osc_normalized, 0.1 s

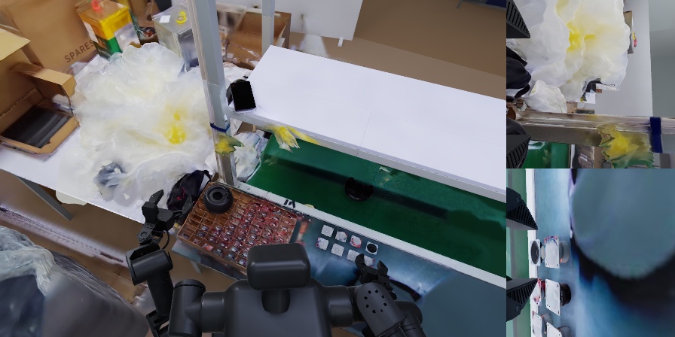R 225 -418 62, 66 -31 -68, 46 89 3, 62. L 485 337 250, 93 -26 -26, -28 -96 -3, 108. Camera -156 47 1299, 57 -1 -82, -5 -100 -2

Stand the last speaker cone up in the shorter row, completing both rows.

[-0.040, 0.022, 0.085, -0.003, 0.012, 0.000, -0.91, 0.000, 0.000, 0.000, 0.000, 0.000, 0.000, -1.00]
